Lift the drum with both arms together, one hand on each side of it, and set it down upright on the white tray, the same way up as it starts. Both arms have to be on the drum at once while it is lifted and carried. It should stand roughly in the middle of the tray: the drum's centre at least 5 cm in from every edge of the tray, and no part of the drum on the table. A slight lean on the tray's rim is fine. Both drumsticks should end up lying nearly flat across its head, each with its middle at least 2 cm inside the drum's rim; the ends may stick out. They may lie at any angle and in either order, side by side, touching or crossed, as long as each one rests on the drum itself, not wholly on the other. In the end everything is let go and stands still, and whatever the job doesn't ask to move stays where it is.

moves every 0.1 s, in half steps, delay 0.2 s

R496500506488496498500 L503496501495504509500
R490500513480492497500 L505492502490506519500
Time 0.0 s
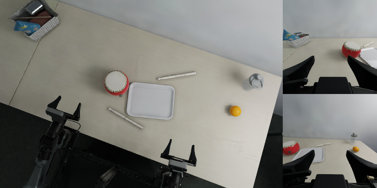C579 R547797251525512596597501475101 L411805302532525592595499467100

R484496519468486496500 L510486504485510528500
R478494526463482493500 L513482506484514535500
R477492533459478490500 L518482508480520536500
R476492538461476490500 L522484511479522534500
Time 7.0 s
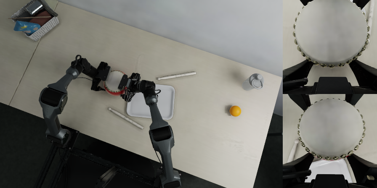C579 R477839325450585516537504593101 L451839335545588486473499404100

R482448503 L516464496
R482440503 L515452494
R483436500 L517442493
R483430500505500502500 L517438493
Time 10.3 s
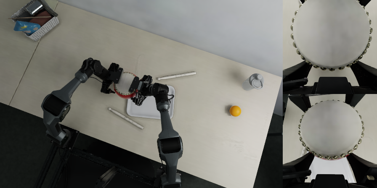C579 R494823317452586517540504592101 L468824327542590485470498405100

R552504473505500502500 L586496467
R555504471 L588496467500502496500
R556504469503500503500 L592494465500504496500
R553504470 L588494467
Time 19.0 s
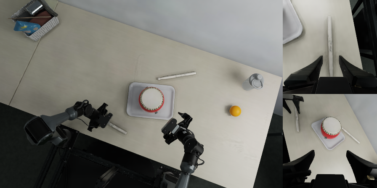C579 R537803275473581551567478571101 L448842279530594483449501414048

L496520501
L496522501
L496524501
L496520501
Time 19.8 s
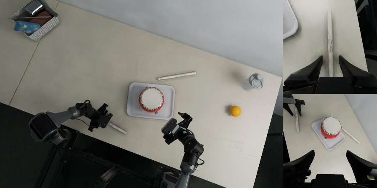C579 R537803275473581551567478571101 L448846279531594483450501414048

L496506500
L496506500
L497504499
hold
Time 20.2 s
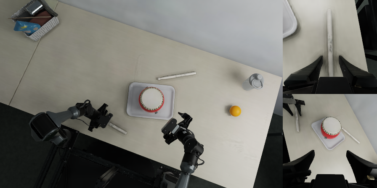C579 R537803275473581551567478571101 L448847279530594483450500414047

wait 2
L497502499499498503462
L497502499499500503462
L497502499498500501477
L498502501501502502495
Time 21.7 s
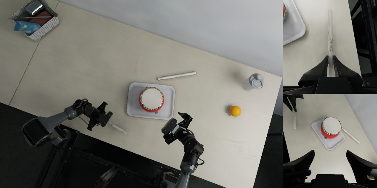C579 R537803275473581551567478571101 L449836280529594482450499413013

L549388515
L533420508
L518454501
L505476496
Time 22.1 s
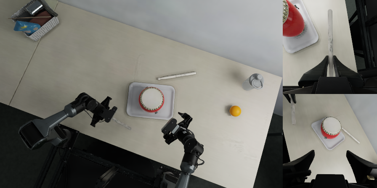C579 R537803275473581551567478571101 L456820284529594482451499413013

L505482496
L506482498
L506482500
L506484498
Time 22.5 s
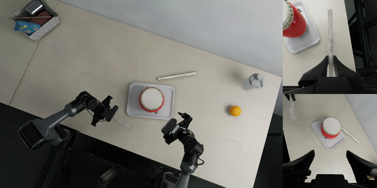C579 R537803275473581551567478571101 L457818284528594482451498413013

L504488499
L502494499
hold
hold
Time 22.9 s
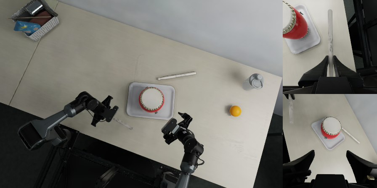C579 R537803275473581551567478571101 L457816284529594482450499413013

hold
L526490511500488500500
L554482521500478500500
L547486520499480503500
L552492522499476503500
L561494527499472503500
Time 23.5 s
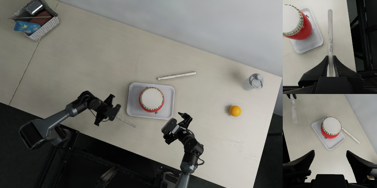C579 R537803275473581551567478571101 L462813285531594485456500410013

L566494529498470501500
L571498532498468501500
L579502535500466500500
L576504534500468500500
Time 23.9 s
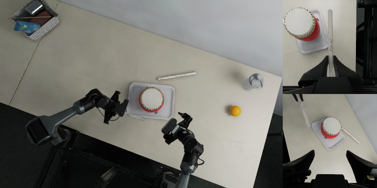C579 R537803275473581551567478571101 L472811289532594488469499405013

L577506536500468500500
L580508537500468500500
L575508537502468499500
L577510536502470499500
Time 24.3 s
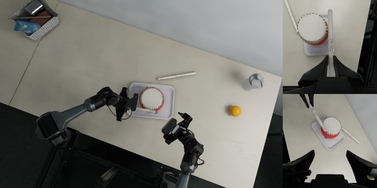C579 R537803275473581551567478571101 L484811294532594494486498401013

L580512537502472499500
L576512534502474499500
L561526527500484500500
L548540522499492503500
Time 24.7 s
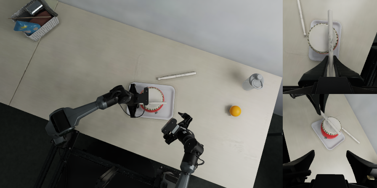C579 R537803275473581551567478571101 L497811299533594500502499400013

L528544515
L514542507
L509530505
L506524504
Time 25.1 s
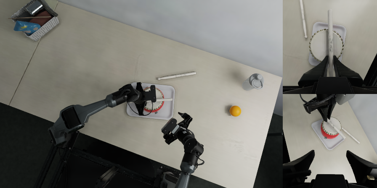C579 R537803275473581551567478571101 L504817302531595501507499400013

L503520503501500497514
L503516503501500497511
L503512501500500500505
L501512502
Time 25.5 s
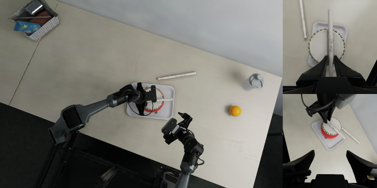C579 R537803275473581551567478571101 L505819303532595502508499400021

L501512502
L500512500
L500494500
L500478500
L496448500500500500510
L490420497500500500510
L491434499500500500505
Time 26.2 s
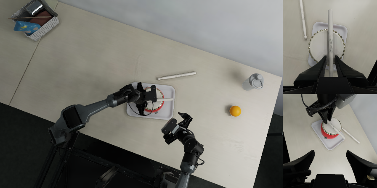C579 R537803275473581551567478571101 L505818303532595501507499400026

L492454501
L495478504
L495486504
L498486505
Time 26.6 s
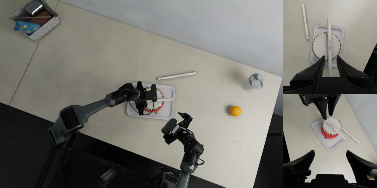C579 R537803275473581551567478571101 L505810302532595500506498400033

L498488505
L497490503
L499492503
L499494503
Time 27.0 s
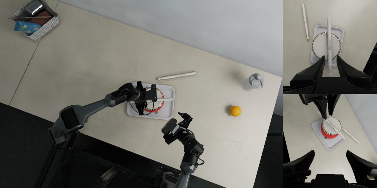C579 R537803275473581551567478571101 L504809302532595501506499400033

hold
hold
hold
hold
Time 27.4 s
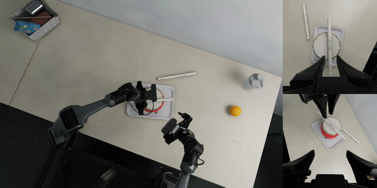C579 R537803275473581551567478571101 L504809302532595501506499400033

L518504523504498488500
L538510545507496475500
L555516562509496468508
L561524566507498469508
L563530565506500472500
L549524547504500479500
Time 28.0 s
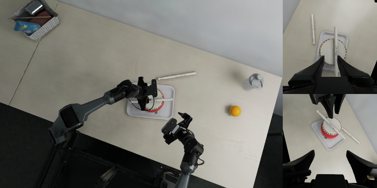C579 R537803275473581551567478571101 L510808309543590506509502400039

L551518546504500479505
L556516553504498477505
L564518563503498475500
L548518550503498481500
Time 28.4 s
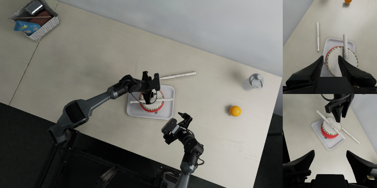C579 R537803275473581551567478571101 L517812318553584509510504401044

L547520548501498482505
L553522552501498482505
L561526561503498480500
L545524547500498485500
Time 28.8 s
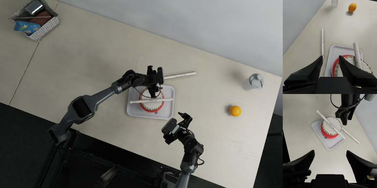C579 R537803275473581551567478571101 L526815327562578510512504401048

L545532542501498487505
L551542542498498486505
L559548545500498485500
L541542533499498487500
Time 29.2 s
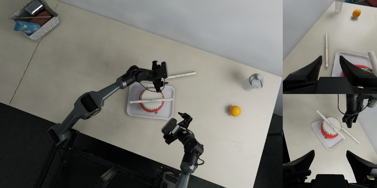C579 R537803275473581551567478571101 L533819335568573511513504401052

L532554521496498491505
L530566516496498491505
L532572515496496489500
L526564511496496491500
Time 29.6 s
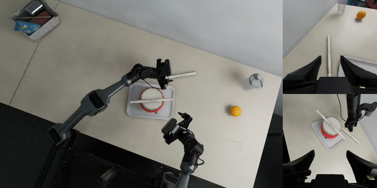C579 R537803275473581551567478571101 L540827340572569511514502401057

L518556508498498494500
L512544504
L510538503
L507534501
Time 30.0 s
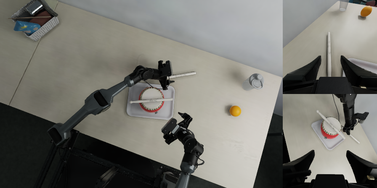C579 R537803275473581551567478571101 L543838342573567511515499401058

L506532500499498498500
L506530498
L504530499
L505530496
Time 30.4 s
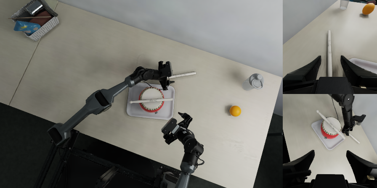C579 R537803275473581551567478571101 L544841342574566511515500401058

L505530496
L505530496
L502524495
L502518495
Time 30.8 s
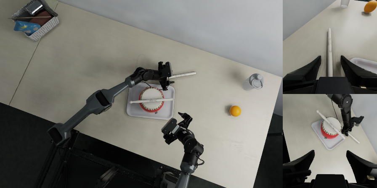C579 R537803275473581551567478571101 L544844342574566511515500401058

L502514495
L503512497
L504512494
L504512494
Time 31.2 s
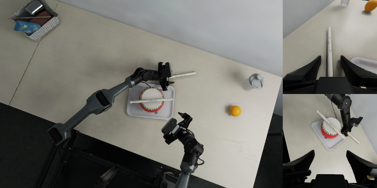C579 R537803275473581551567478571101 L544845342574566511515500401058

L503512497
L499512498
L499508498
hold
hold
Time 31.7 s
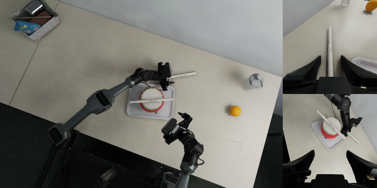C579 R537803275473581551567478571101 L544846343574566512516500401058

hold
L499502498498500501460
L499502498498500501460
L499502498498500501466
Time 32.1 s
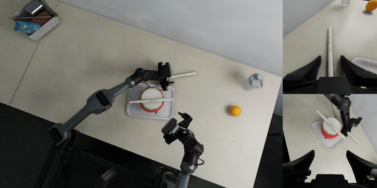C579 R537803275473581551567478571101 L544846343574566512516500401050

L499502498498500501485
L499502498498500501495
hold
hold
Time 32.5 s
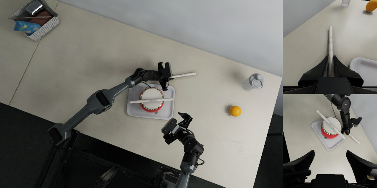C579 R537803275473581551567478571101 L544846343574566512516500401014

L499476498500500500505
L499448496
L495416493
L495388493
L494370491
